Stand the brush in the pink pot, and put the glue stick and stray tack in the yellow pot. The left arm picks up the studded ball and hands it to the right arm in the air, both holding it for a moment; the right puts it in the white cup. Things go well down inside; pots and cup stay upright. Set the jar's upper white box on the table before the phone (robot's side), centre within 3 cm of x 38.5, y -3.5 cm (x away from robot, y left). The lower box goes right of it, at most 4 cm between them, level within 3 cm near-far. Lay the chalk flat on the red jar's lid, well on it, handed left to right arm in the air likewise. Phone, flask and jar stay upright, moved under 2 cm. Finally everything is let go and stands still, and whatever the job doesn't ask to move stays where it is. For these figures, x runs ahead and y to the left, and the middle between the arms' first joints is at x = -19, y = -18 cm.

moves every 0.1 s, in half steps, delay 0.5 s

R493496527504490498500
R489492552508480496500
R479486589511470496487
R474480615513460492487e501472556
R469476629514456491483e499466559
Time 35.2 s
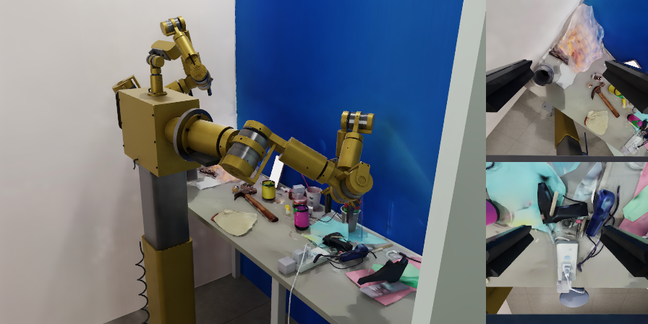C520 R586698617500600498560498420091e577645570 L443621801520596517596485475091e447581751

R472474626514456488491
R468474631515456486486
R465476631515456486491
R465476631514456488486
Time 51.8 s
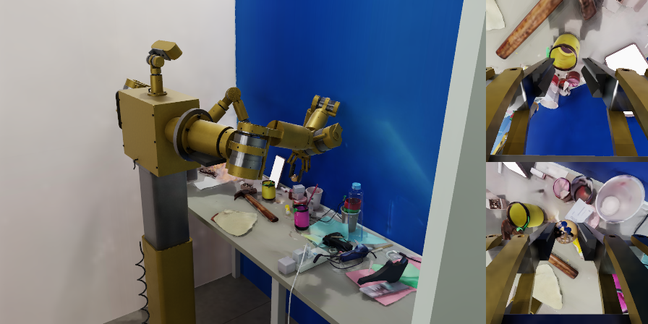C520 R558694710488596524583523450031e555625625 L520695743534592481509517598038e440653753

L495546584509452519500
L505544554504474511500
L515538526502494504500
L508522509
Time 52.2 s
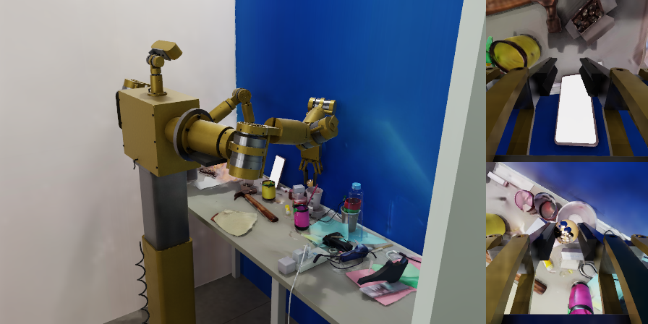C520 R574699709507598518589502454031e553620628 L518705763518598496464510593032e443646756

L502502504
hold
hold
hold
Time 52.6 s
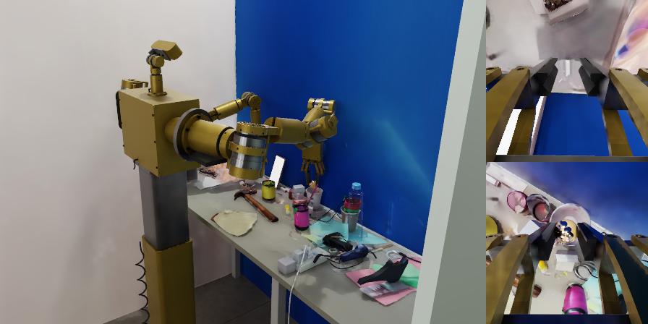C520 R576700709509598517589500454031e552619628 L518715778507600505439500579031e447636761

hold
R506514499
R512530497
R510540500
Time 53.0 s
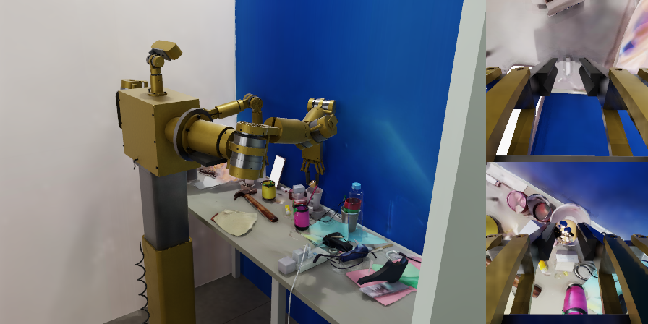C520 R576700709509598517589500455031e552620628 L519717779507600505439500579031e447634761

R508544503
R500536503
R498526503
R499514502
R498506499
R500500500
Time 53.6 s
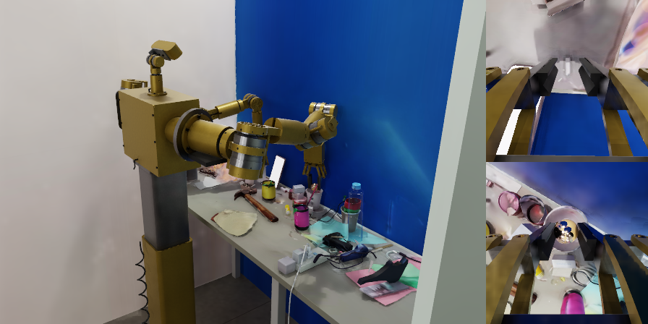C520 R579705710510598518589500455031e552621628 L519717779507600505439500579031e447634761

hold
R498492496
R497484490
R501490496
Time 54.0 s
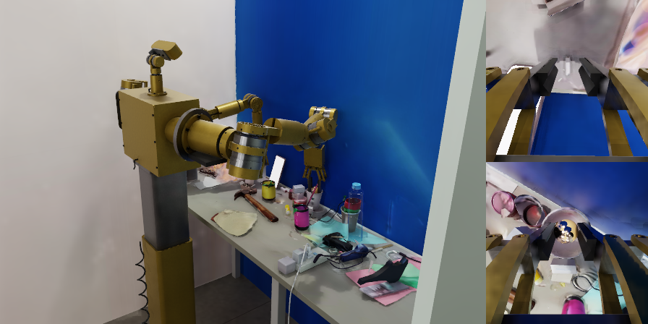C520 R579708711509598518589500454031e551621629 L519717779507600505439500579031e447634761

R504500498
hold
hold
R498494499500500500505
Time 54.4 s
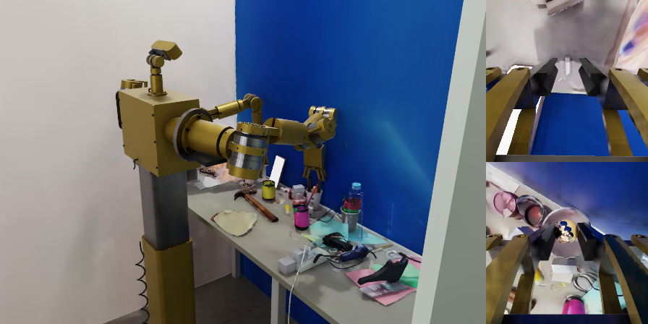C520 R578707711509598518589500455031e551621629 L519717779507600505439500579031e447634761

R500490497
R501494498
hold
R500500500500502500514
R500500500500502500507
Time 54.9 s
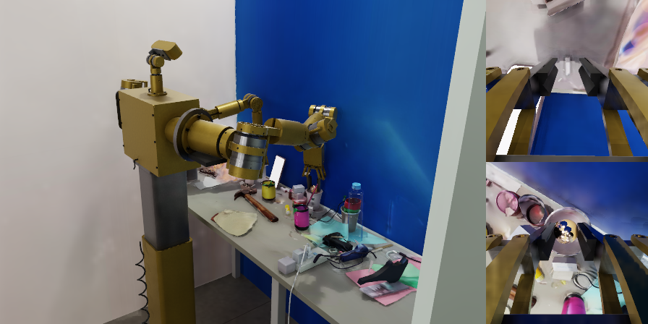C520 R578706711509598518589500455031e552622629 L519717779507600505439500579031e447634761

hold
hold
hold
hold
